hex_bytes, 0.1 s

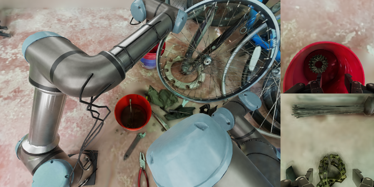R 397 717 174, -14 99 -3, 16 0 -99, 78. L 77 529 664, -3 98 18, 5 -18 98, 48. Camera 743, 3 89 45, 100 -3 0

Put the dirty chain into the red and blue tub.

8008018148008008001E6800800800800800800736
